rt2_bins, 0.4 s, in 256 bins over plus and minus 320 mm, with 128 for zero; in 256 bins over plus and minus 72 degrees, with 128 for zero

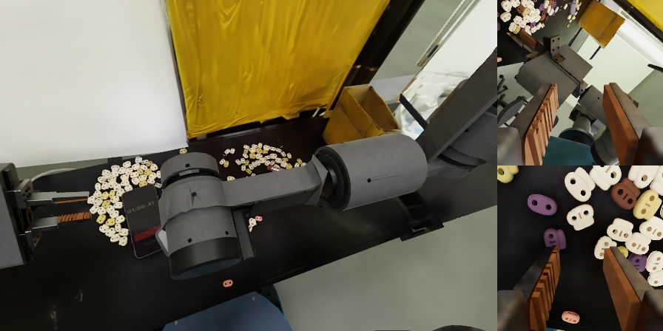R 348 -15 41, 0 -2 -100, 38 -92 2, 26. L 403 157 194, 2 -97 -24, 61 -17 77, 27. Base. Head -16 60. Camera 228 -15 548, 47 -22 -86, -26 -96 10

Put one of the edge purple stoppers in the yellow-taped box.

0 121 134 127 130 129 134 162 128 128 128 128 128 128 151 128 128 128 128 128
